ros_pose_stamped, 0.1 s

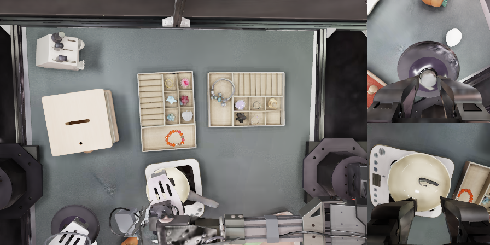R -10 21 111, 6 -1 -100, 95 31 5, 33. L -108 255 147, 0 1 -100, -82 57 1, 25. Camera 211 39 868, -7 -7 -99, -1 -100 7
right_pose: {position: {x: -0.0103, y: 0.0209, z: 0.1114}, orientation: {x: 0.586, y: 0.810, z: 0.014, w: 0.026}}
right_gripper: {position: 0.0330}
left_pose: {position: {x: -0.1078, y: 0.2552, z: 0.1473}, orientation: {x: -0.463, y: 0.886, z: 0.006, w: 0.001}}
left_gripper: {position: 0.0251}

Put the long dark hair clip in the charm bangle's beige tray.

right_pose: {position: {x: -0.0115, y: 0.0205, z: 0.1026}, orientation: {x: 0.349, y: 0.937, z: 0.003, w: 0.037}}
right_gripper: {position: 0.0340}
left_pose: {position: {x: -0.1079, y: 0.2553, z: 0.1473}, orientation: {x: -0.463, y: 0.886, z: 0.006, w: 0.001}}
left_gripper: {position: 0.0000}
